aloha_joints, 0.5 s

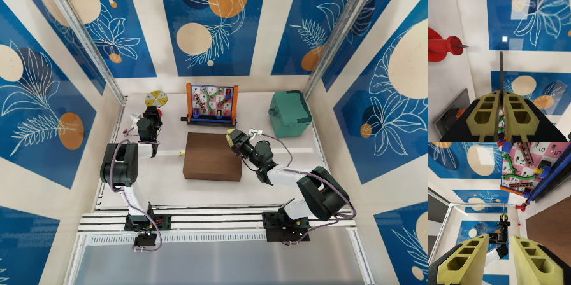R joints 33 82 25 58 -9 90, 327 -59 220, 74 67 1, 1 0 -100, 34. L joints -2 106 45 59 -3 -91, 506 295 194, 100 3 -2, 2 3 100, 4. Camera -146 7 973, 50 0 -87, -2 -100 -1
[-0.026, 1.843, 0.792, 1.038, -0.055, -1.592, 0.05, 0.584, 1.429, 0.442, 1.009, -0.162, 1.569, 0.36]

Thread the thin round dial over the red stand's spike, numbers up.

[0.041, 2.001, 0.912, 1.080, -0.095, -1.562, 0.00, 0.582, 1.399, 0.410, 0.980, -0.155, 1.569, 0.37]
